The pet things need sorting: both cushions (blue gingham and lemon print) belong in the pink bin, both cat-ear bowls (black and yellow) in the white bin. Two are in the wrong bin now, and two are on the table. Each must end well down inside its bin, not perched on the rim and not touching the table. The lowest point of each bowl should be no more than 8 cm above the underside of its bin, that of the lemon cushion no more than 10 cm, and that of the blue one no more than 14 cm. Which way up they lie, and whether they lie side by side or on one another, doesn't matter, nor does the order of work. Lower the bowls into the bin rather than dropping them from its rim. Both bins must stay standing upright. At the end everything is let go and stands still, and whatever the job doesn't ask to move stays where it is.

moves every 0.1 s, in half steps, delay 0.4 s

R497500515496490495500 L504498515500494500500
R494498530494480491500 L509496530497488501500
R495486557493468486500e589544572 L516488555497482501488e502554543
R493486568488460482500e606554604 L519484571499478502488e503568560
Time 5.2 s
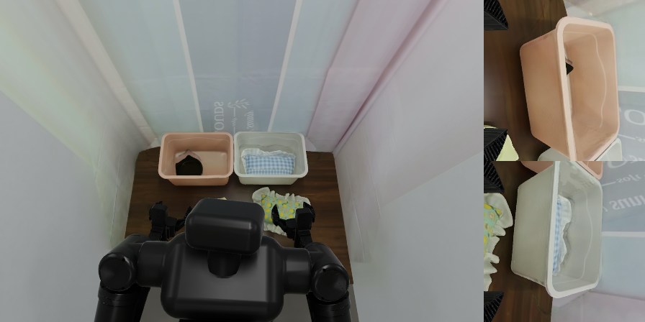C567 R547794334490556583599502510106e561726202 L436800334515561578599498483105e416726207

R494478580490456479500 L527482581500478500481
R493478582490458479500 L529482585498476499486
R491482581490456479500 L528482587498474499483e558576593
R491484581490456479500 L527482588500472500489e544566602
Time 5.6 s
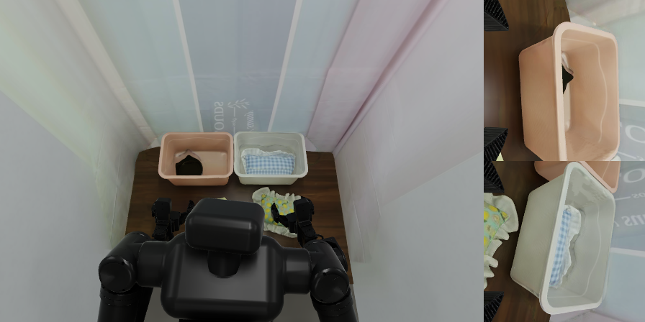C567 R545796339481563575596497528106e573732212 L437800341504564577600499495101e420734213

R494486580489456478500 L528484587497474501484
R492486579487456479500 L529486585497476501488
R495488579489456478500 L525484587499474502483
R496490577489458478500 L525486585497474501488e501528626
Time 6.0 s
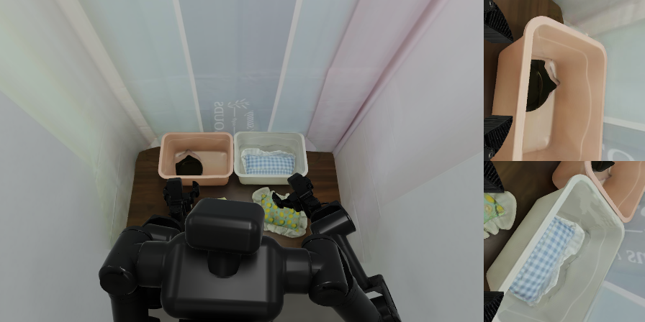C567 R543793353469574560581488557106e592738241 L441798356489566575599501514081e429749230

R494492576487458477500 L526494586496476499482e500518631
R494492576487456477500 L521502587493476500487
R495506574487456477500 L522522578486478495485
R497520573486458478500 L522538571480480491490e503486623
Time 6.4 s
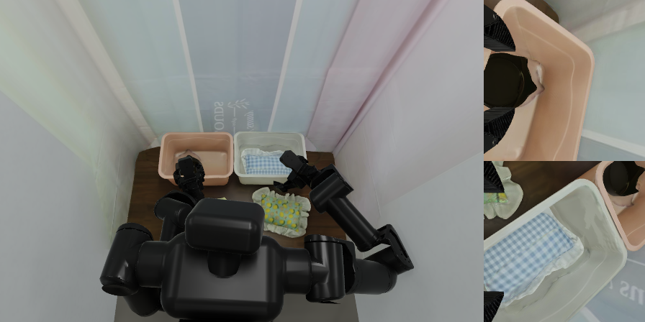C567 R541792367464584540557486581106e602732273 L445796372473568568594503535064e434758253

R498554559486464481500 L511556551476486489494e495482603
R501582549489470480500 L503564538476490489500
R501600523488480485500 L498568521476494489500
R503600509491488489500 L499562512478496485500
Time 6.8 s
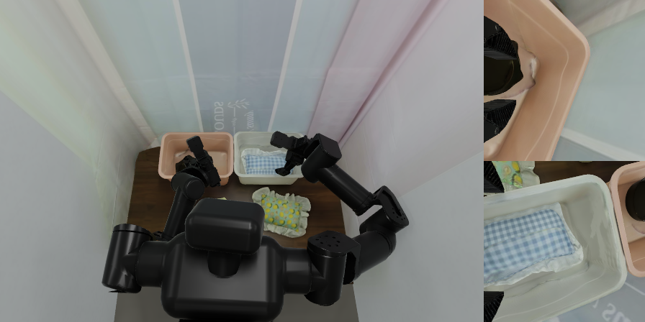C567 R539793380468593519526490596106e599723298 L450800386464575556586504550046e436759277

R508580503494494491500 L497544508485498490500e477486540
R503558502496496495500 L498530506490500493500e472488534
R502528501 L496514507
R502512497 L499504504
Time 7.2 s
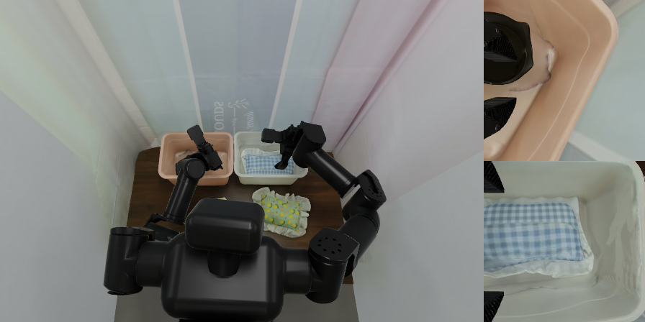C567 R538807389475597507506495600106e589723311 L451812392467585541584505555043e436756291

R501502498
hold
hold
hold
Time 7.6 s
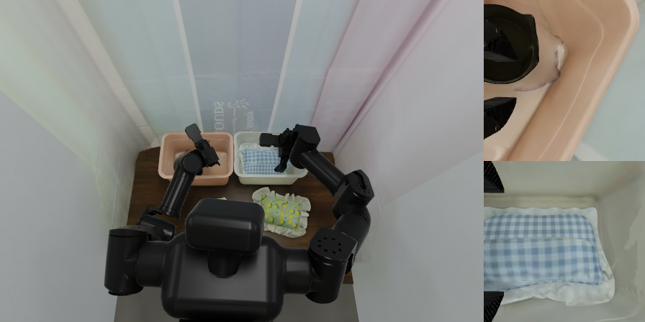C567 R539819389479598503503497600106e582726313 L451819393472590534584505555043e433754297

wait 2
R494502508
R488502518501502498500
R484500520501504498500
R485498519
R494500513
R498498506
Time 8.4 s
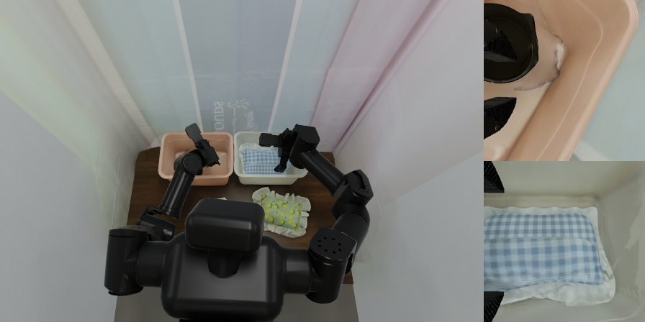C567 R538819389479598503503498600106e582726314 L451819393472590534584505555043e433754298

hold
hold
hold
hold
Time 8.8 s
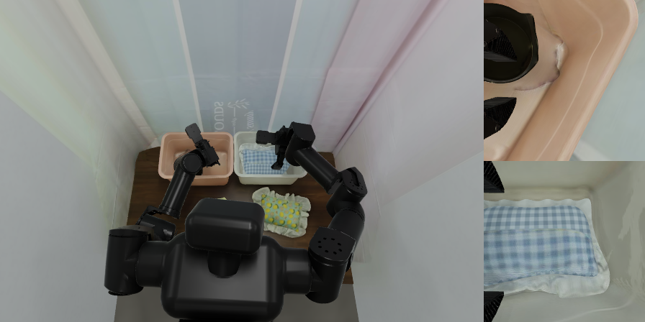C567 R536819392480598504504497600106e578727316 L451819393472590534584505555043e432754298

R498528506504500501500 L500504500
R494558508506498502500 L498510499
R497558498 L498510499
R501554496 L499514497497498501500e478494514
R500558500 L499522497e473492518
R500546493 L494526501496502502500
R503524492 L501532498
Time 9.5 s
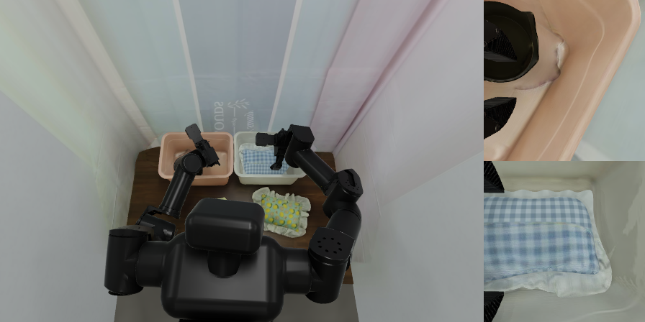C567 R535826394479598506503494600106e574729316 L451820394473590534584505554043e432753298

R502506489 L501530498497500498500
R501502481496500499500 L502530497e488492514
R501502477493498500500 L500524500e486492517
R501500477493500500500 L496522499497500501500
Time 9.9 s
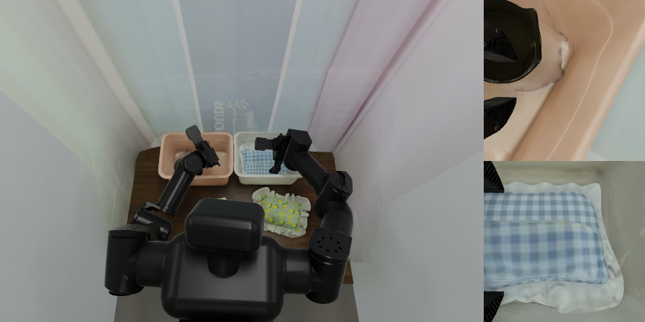C567 R535834394479598506503494600106e569731317 L451824393473591532583505555043e429752300

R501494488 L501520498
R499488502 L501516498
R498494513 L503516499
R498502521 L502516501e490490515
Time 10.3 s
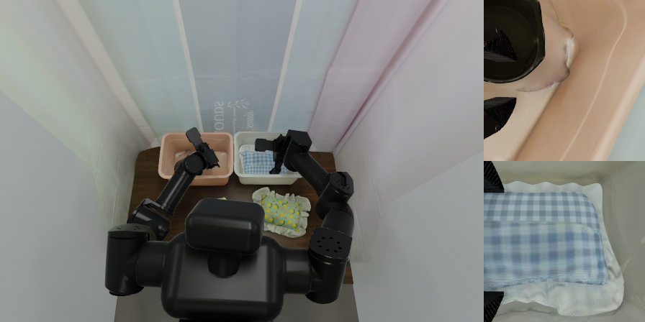C567 R535834392479598504503496600106e570731316 L451830393474591531583505555043e428751302

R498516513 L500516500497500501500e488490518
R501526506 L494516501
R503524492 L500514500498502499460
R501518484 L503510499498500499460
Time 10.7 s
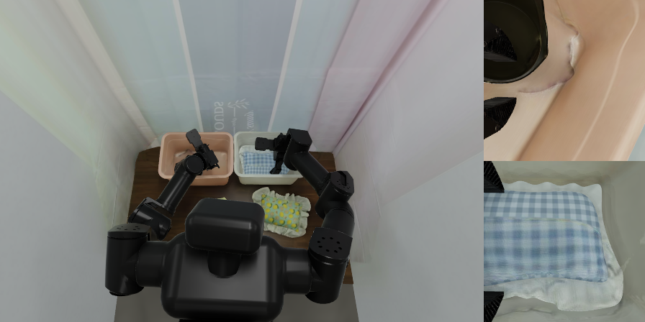C567 R535833392479598502503498600106e569731317 L451834393475592529583505556043e428751304

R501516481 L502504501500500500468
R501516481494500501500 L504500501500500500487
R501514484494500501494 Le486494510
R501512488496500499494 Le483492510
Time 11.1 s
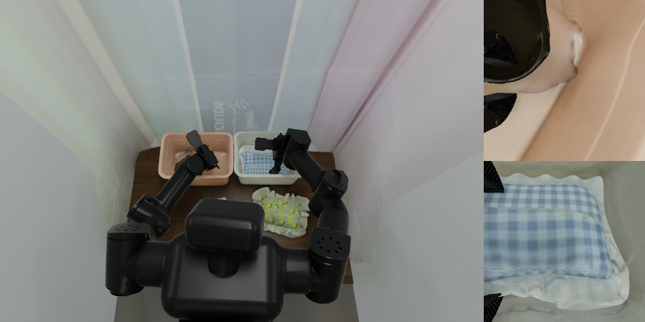C567 R535837393479598503503498600106e565731318 L451837393475593528583506555023e427749306

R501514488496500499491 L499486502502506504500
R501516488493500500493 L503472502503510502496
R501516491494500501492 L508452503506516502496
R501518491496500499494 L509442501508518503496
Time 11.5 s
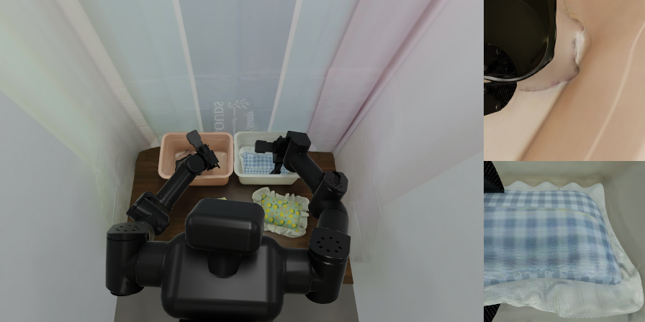C567 R535839390479598500503500600105e564732318 L451838393476593528583505556005e426748307

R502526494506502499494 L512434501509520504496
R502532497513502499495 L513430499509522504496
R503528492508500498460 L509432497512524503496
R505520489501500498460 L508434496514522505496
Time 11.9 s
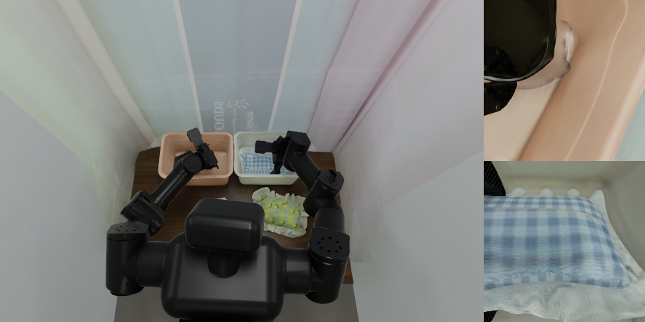C567 R535841389478598497503504600101e561732319 L452830394476591533587505549005e421748306

R506496492499500497460 L507440490512522503496
R506476495499500497460 L507442490513522502496
R504438498500500500460 L502444489515520503496
R500406507502500501460 L506444487514522505496
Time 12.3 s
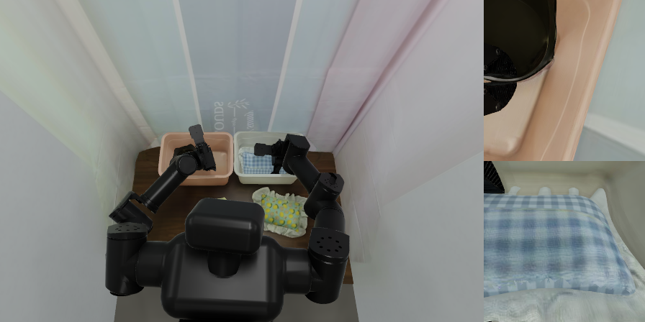C567 R534843390478598502503498600105e562733317 L453816394479588543593505535005e412747304

R495404511503500502460 L506452487512518503496
R492414512505498503460 L503460492511514502496
R496422507503498502460 L504466491509514501496
R498448506503500502460 L503478495506510502496
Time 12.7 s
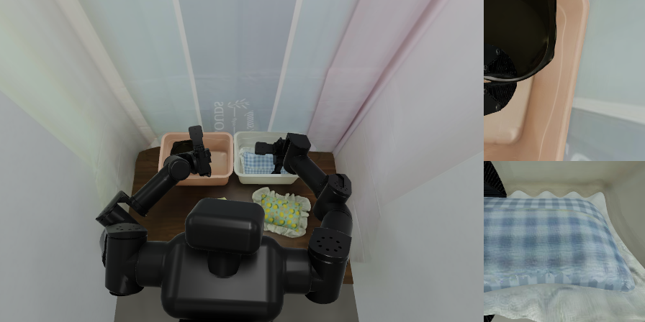C567 R536838388480598502503499600098e568733316 L454806393484583553597504523005e405746301

R497448508 L501480496506508502496
R499436502 L502476494506508502496
R497422508504500501490 L502472494506510502496
R499446509506500502490 L502482497504506501496
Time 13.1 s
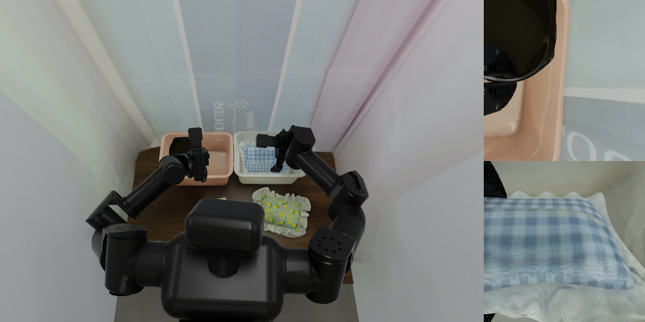C567 R535820390479598503503497600097e579728314 L455796391489578561599504511005e398743299

R499452504 L499488497504504501496
R502450501 L501490498
R497446508503500502490 L499492497502502501496
R497454508 L501492498
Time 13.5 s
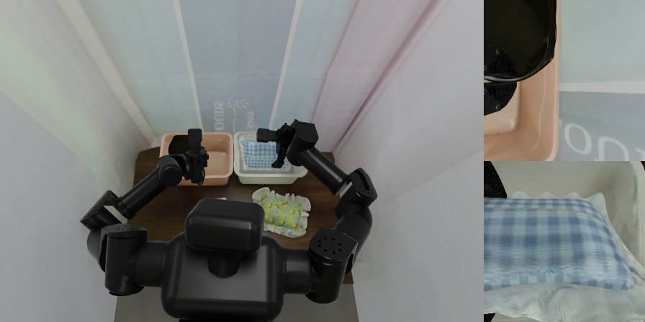C567 R535808390479598505503496600097e584725313 L455792390492576565600505506005e395742298

R499464504 L501492498502502501496
R499478504 L500494500
R501482503 L500496500
R500482500502500501490
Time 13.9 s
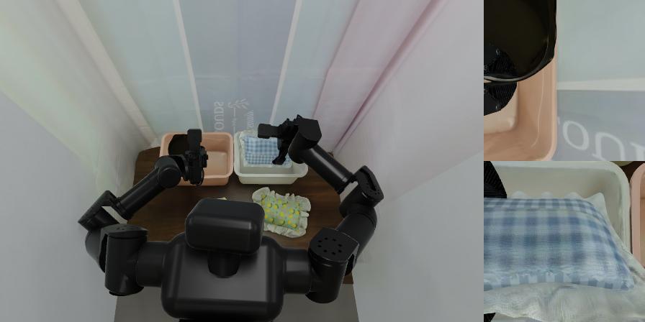C567 R535799390478597506503495600096e587722313 L455791390493575566600505504005e393741298

R499478504
R499480504 Le506508492
R499482504 Le506508492
R501482503
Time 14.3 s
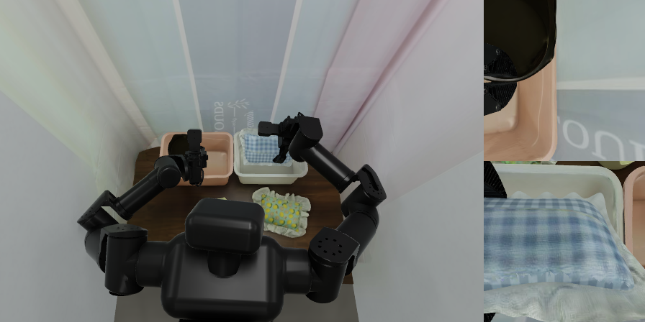C567 R535795390478597506503495600096e588721313 L455790390494575566600506503005e393741298

R502484504
R502490504
R501496503
hold
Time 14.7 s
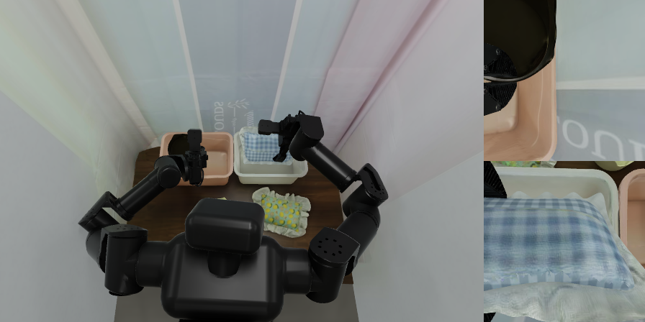C567 R535792390478597506503494600096e589720313 L455790390494574567600506503005e394742297

hold
hold
hold
R528496502504502498490 L508498498499512502496
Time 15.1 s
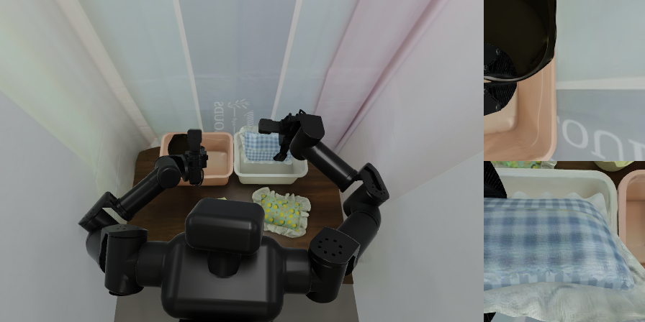C567 R535790390478597507503494600096e590719313 L455790390494574567600506503005e394742297

R556494499504504493490 L518498498496524502496
R586496498504506491490 L526492501495536504496
R594496496504506491490 L533490501495544504496
R602494496504508491490 L535492502494548505496
R600494498504508491490 L535492502493548507496
R596494498504508491490 L535490502496548507496
R593496498504508491490 L537490503496548507496
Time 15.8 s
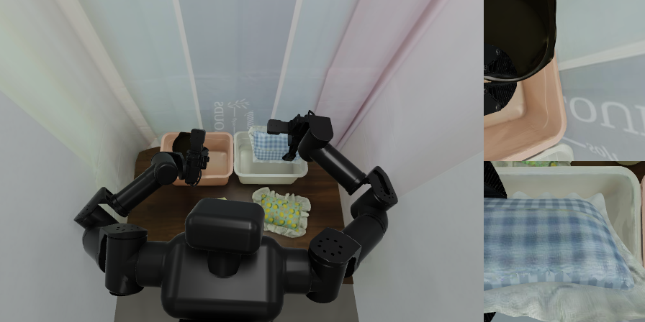C567 R547789391482598510506491599096e595717309 L461789389507576564598507482005e391738300

R570498500503506492490 L538492501493548507496
R550498498502504494490 L542490502493548507496
R523500499 L547490503496548507496e521464551
R510502500 L550492500494548505496e526460551
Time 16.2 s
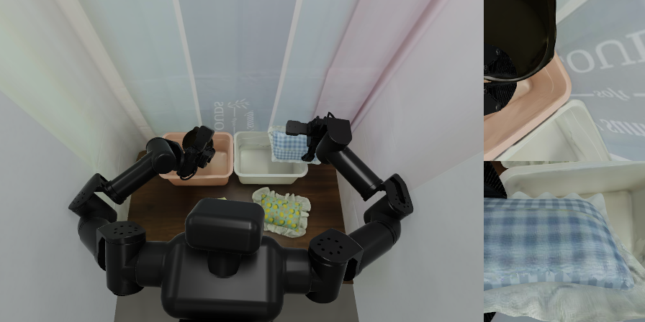C567 R567788390490598514510487599096e602714303 L470789387526580554585508447005e390731309

L558494496493548507496
L562494498493548510496
L578494495492546509496
L590496496492542509496
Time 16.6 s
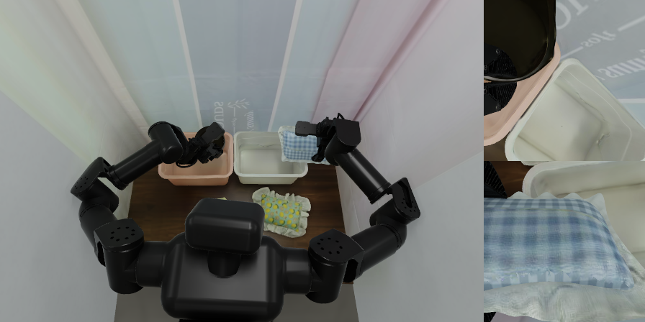C567 R576787390494599516512485598096e605712301 L479788386540584537560506420005e393723319

L598500494493534510496
L600504495495524511496
L589530497494518508496
L573556499496516507496
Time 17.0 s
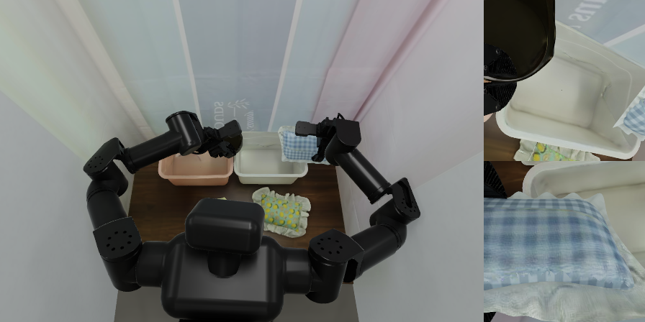C567 R576787390494599516512485598096e605712301 L492787384545588518532503405005e401715329

L530590501498506506496e557536491
L506606502e532554478
L492620494
L496616492
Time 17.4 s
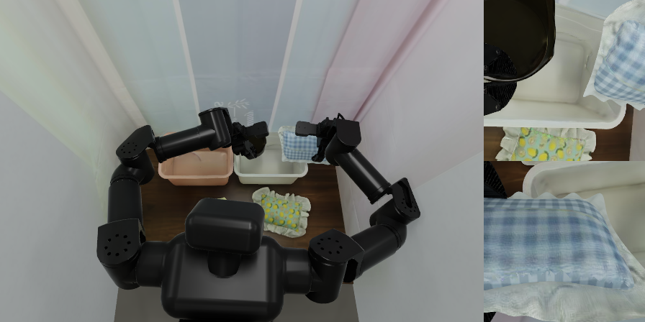C567 R576787390494599515512485598096e605712300 L514789382542590504512499401005e423710338

L496602495
L493590496
L494564498
L494546498
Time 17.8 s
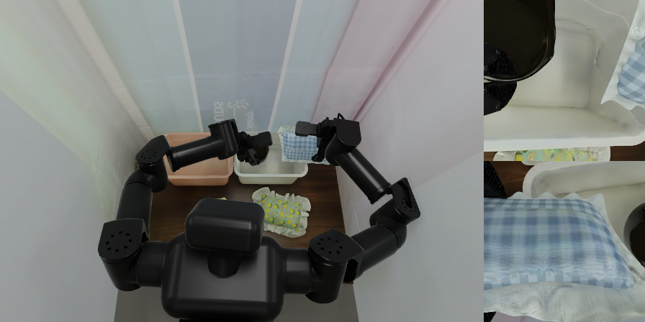C567 R576787390494599515512485598096e605712300 L518811383541591503509500400005e433719335

L496534499
L496534499
L496522499500500500523
L496510499500500500523
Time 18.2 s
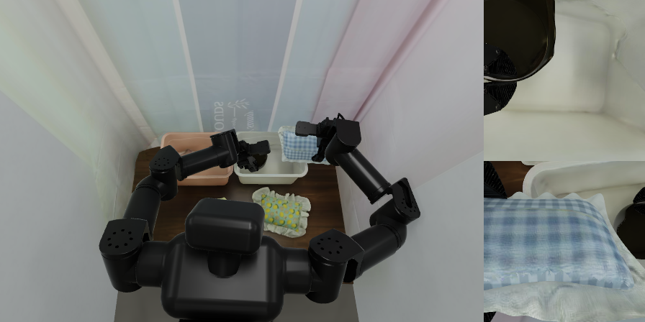C567 R576787390494599516512485598096e605712300 L518826382540591503509499400005e440726331

L497504501500500500519
L494504501500500500508
L496504499
L496502499
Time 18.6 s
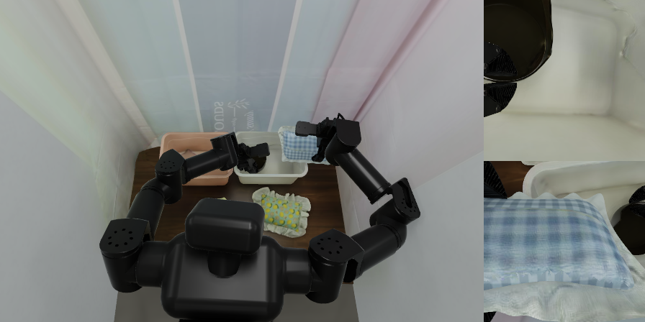C567 R576787390494599516512485598096e605712300 L518831382540591502509499400007e443728329

L496502499
L497502501
L496502502
L494502501
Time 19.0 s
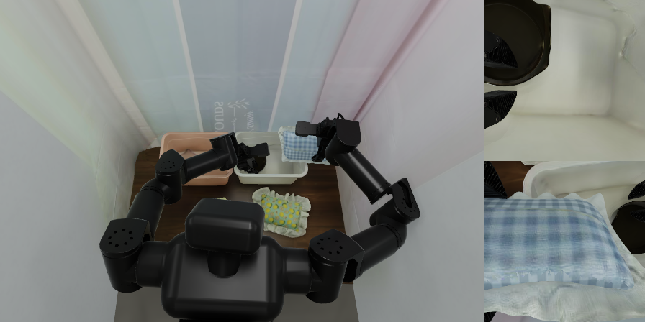C567 R576787390494599516512485598096e605712300 L518831382541591503509499400026e443728329

L497502501
L497502501
L497502501
L497502501
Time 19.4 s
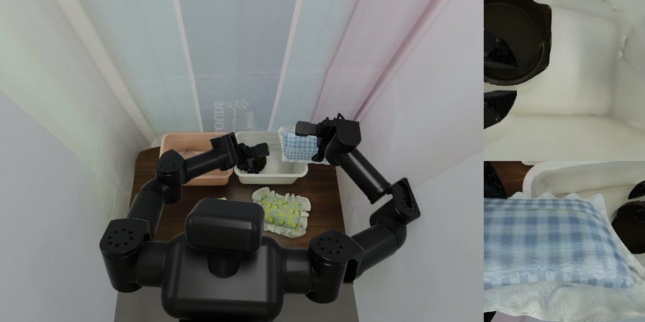C567 R576787390494599516512485598096e605712300 L518831382541591502509499400027e443727329

L497502501
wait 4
L500474500
L500446500
L502408508
L503386507
L504376508
L507374507
R475498498502498504490 L489384502502490494500
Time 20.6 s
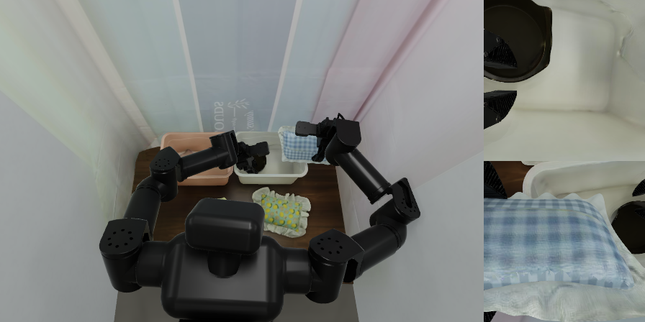C567 R576787390494599516512485598095e605712300 L517825381540592502509498400027e439725331

R450496495503496507490 L472392495502480489500
R415494490503494509490 L442434485500466483509e406544460
R396492490507494512490 L431468473499456477509e400582427
R385492487505490513490 L418498461495452475511
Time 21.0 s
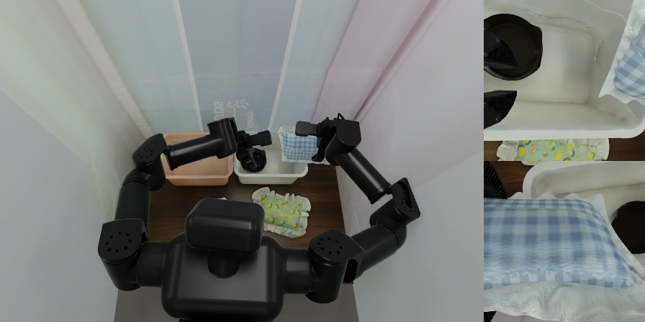C567 R575787390493599516512485598095e604713301 L517802381541591502510498401027e428718335

R386494486505490513490 L421496463498452474508
R385492487505492513490 L413496465497450476511
R385492485505492513490 L408498461496450478508
R386492490507492512490 L398502462500452483512
